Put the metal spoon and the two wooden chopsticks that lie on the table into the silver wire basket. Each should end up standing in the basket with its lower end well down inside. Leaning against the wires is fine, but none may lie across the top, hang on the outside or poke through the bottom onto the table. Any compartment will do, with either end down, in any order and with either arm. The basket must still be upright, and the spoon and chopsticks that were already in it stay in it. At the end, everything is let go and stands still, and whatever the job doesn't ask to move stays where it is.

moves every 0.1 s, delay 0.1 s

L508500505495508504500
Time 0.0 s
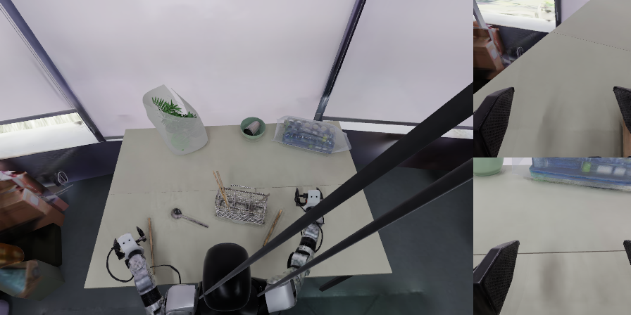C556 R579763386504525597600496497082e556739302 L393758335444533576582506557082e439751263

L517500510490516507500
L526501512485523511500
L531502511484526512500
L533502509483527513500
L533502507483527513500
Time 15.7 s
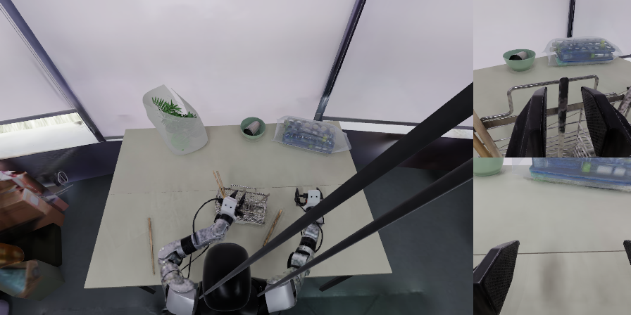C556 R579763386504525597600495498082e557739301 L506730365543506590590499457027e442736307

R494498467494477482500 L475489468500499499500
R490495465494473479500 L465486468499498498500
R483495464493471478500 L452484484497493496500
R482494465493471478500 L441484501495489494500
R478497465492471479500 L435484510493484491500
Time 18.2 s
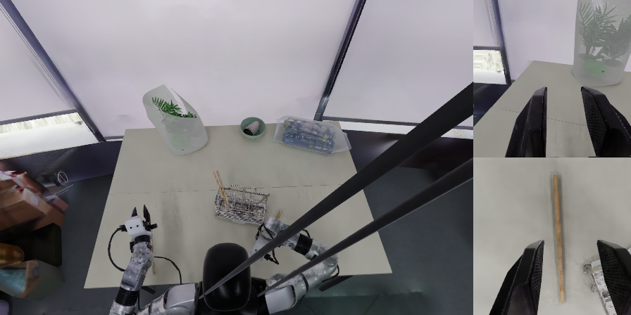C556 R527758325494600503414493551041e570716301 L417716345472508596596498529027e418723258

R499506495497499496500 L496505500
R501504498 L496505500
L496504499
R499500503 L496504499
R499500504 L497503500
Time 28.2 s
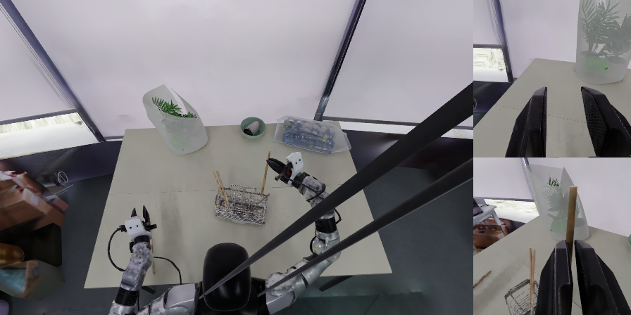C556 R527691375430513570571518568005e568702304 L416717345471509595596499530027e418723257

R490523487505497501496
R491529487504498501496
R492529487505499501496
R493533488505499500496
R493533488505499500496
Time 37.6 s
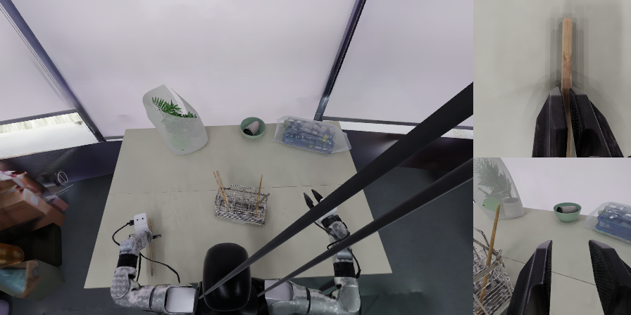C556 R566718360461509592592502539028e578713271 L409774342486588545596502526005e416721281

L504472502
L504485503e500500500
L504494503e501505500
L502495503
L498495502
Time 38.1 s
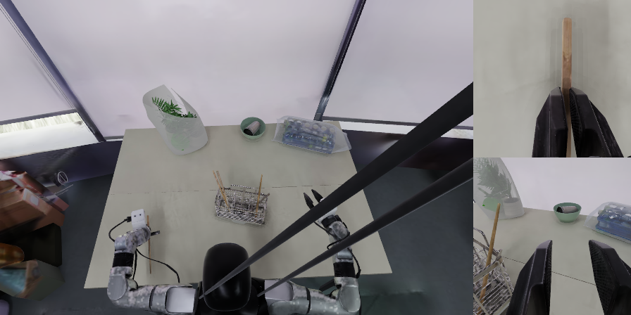C556 R566718360461509592592502539028e578713271 L410766342489588545597499526005e416717280

L499496502
L500496503
L500496503
L500496503
L500497502
L500497502
L500497502
L500496503
L500496503
L500497502
L500497502
L500497502
L500497502
L500497502
L507479504508505496496
L514461505515511492496
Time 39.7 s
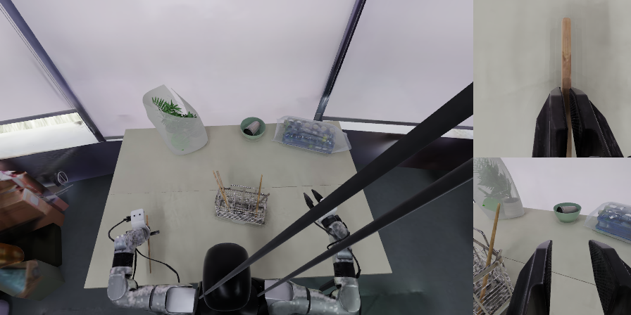C556 R566718360461509592592502539028e578713271 L410765342488588546597499526005e415717280

L525440511523516488496
L536431515527520484496e498498482
L541426517530521483496e499507489
L538424515530521485496
L539434510527520486496
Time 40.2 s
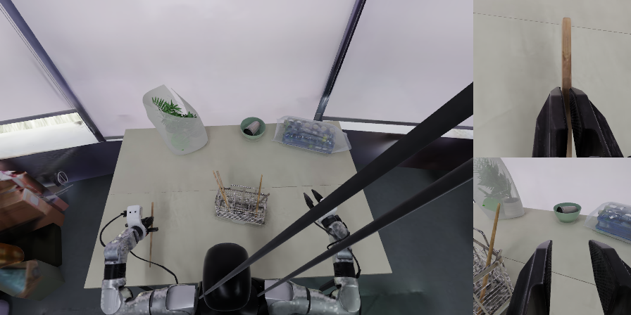C556 R566718360461509592592502539028e578713271 L421742346517567572597477498005e414714273

L541436510527520485496
L545438510527521485496
L546441510526521485496
L549446510525521484496e505513524
L551450509524521483496e507517530
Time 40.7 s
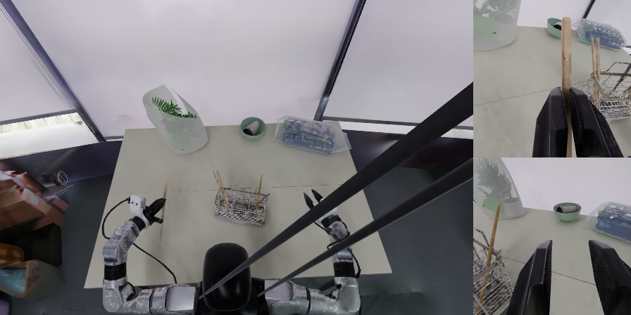C556 R566718360461509592592502539028e578713271 L439714353551526582585468457005e415716277

L555456510523521484496
L555462511522520486496
L559468512523521486496
L560471513523520486496
L563482514523519487496
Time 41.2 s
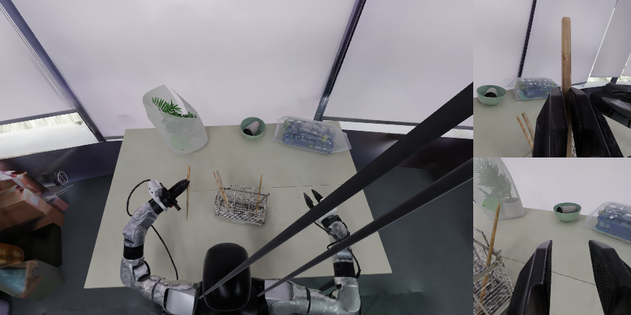C556 R566718360461509592592502539028e578713271 L463692359576480561557475421005e422724294

L564490515523518488496
L554502513519514491496
L543506509517511494496
L525508503510507497496
L513503500505503499496
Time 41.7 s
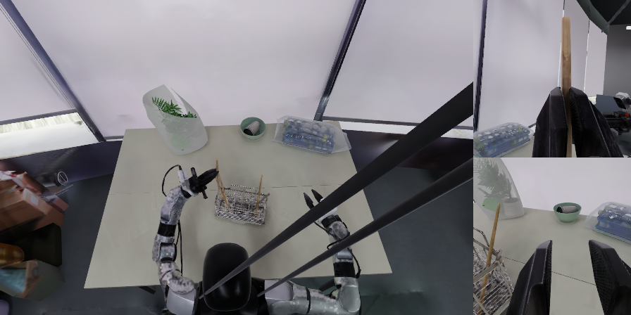C556 R566718360461509592592502539028e578713271 L486690366582453534534492406005e439730310

L506499496502502501496
L507498495502503500496
L507498495502503500496
L506497496
L507497496
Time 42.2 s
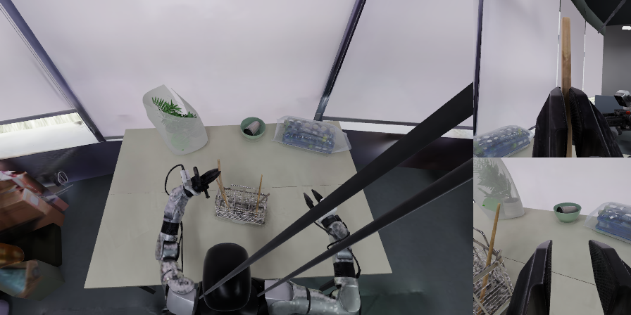C556 R566718360461509592592502539028e578713271 L487691367582452532534494406005e441730311

L507497496
L507496495
L507496495
L507496495
L507496495
L507496495
L508509495502503500496
L507523496501503501496
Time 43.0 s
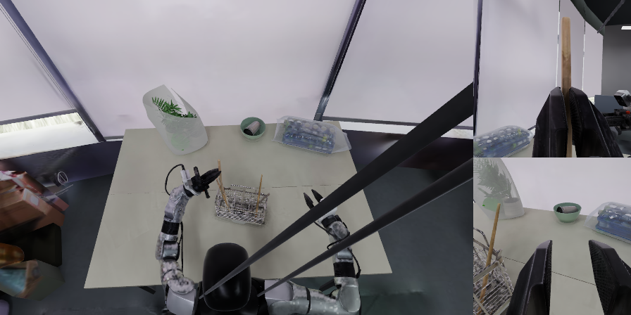C556 R566718360461509592592502539028e578713271 L487691366582452531533495406005e441731311

L504538498
L502545499501502501496
L502550498
L501553498
L501549498
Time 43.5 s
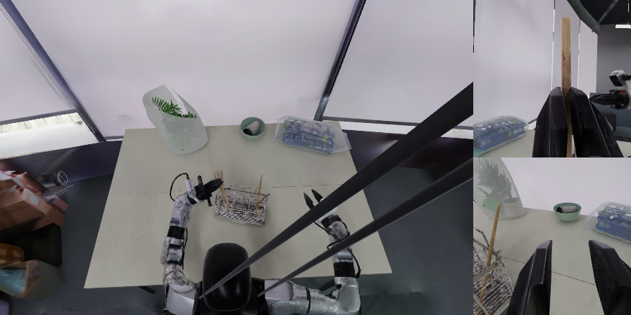C556 R566718360461509592592502539028e578713271 L488707366583452528530495405005e444736309

L502544498
L501532499
L502523498
L502511498500500501524
L503504498500500500524
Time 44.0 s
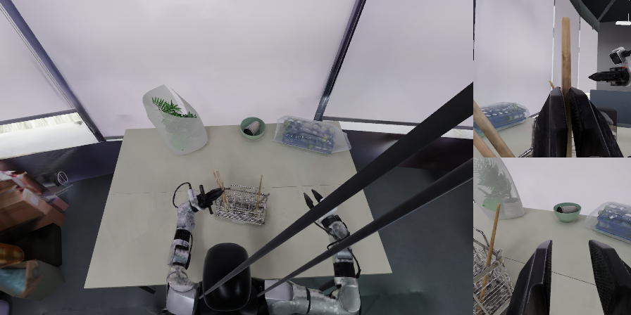C556 R566718360461509592592502539028e578713271 L488724365583452529530495405008e449740308

L503501498500501500517
L503500498
L503500498
L503500499
L503500498
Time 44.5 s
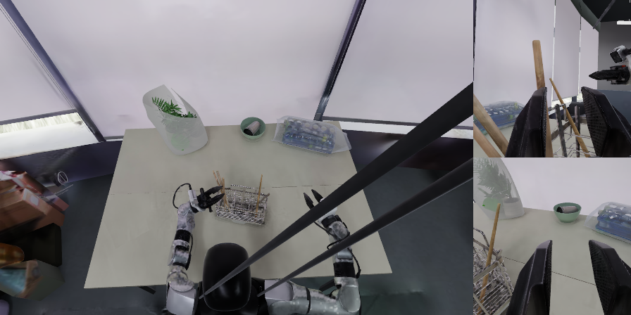C556 R566718360461509592592502539028e578713271 L488725365583452529531495405028e450741307

L502499499
L502499499
L502499499
L502499499
L502499499
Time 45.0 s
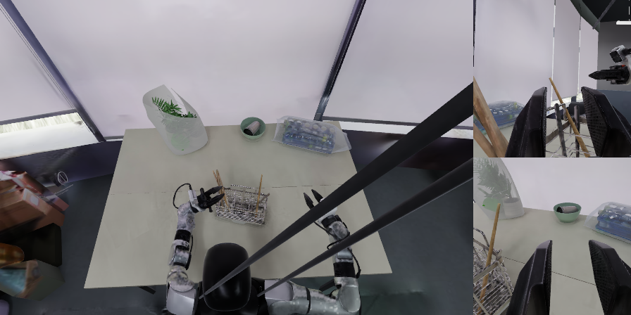C556 R566718360461509592592502539028e578713271 L488725365583452529530495405028e450741307

L502499499
L502499499
L502499499
L502499499
L502499499
L502500499
L502500499
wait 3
L489497496
L477494493
L464490490
L456486489
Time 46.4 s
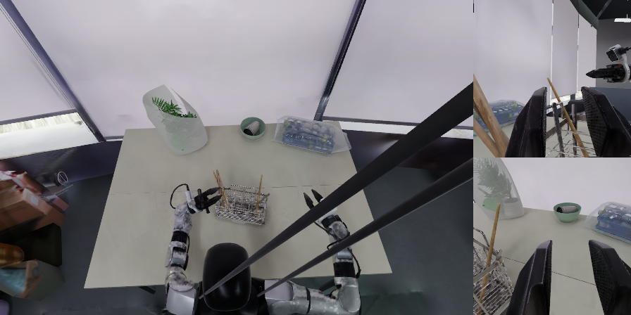C556 R566718360461509592592502539028e578713271 L484724363584453528530496405028e446741306

L452486488
L449487488
L448488490
L448489491
L457493494
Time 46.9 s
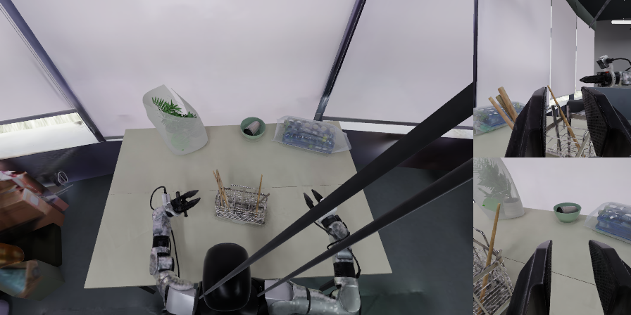C556 R566718360461509592592502539028e578713271 L464719357584453527529497404028e436738301

L465494495
L478496498
L487497499
L493498500
L494498500
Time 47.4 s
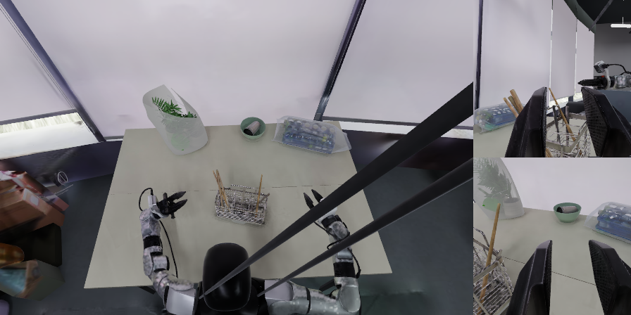C556 R566718360461509592592502539028e578713271 L455718356584452527529496404028e432735301

L494498500
L495498500
L494498500
L494498500
L494498500
L494499500
L494498500
L494498500
L494498500
L494498500
L494499500
L496499500
L498500501
L498501501
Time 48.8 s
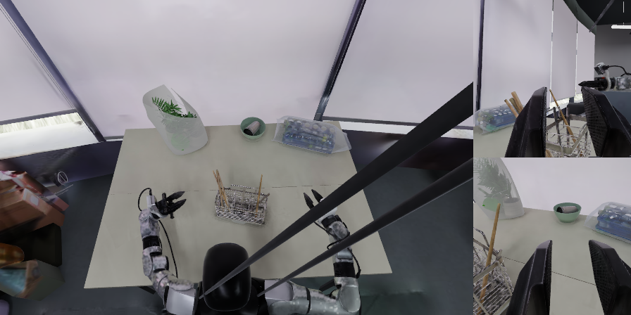C556 R566718360461509592592502539028e578713271 L454718356583451528529496404028e432735300

L498501500
hold
hold
hold
hold
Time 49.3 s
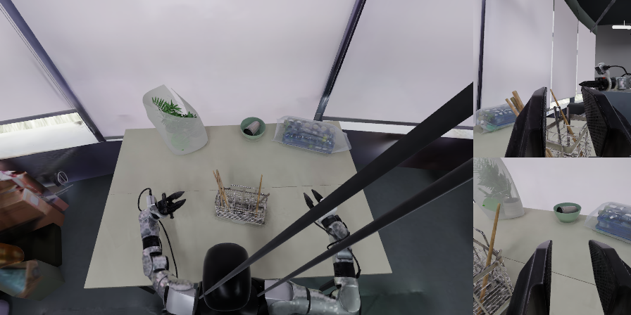C556 R566718360461509592592502539028e578713271 L454718356583452528530495405028e432735300

done
